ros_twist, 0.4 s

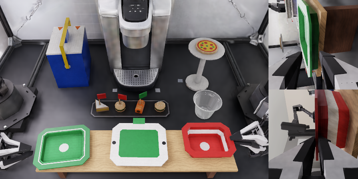R -185 -261 130, -3 100 0, 0 0 -100, 3. L -198 296 104, 11 -97 -20, -2 19 -98, 24. Camera -497 0 668, 68 1 -74, 0 -100 -1

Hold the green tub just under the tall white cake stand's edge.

right_twist: {linear: {x: 0.000, y: 0.000, z: 0.000}, angular: {x: 0.00, y: 0.00, z: 0.00}}
right_gripper: {position: 0.000}
left_twist: {linear: {x: -0.002, y: 0.001, z: -0.001}, angular: {x: 0.00, y: 0.00, z: 0.00}}
left_gripper: {position: 0.024}
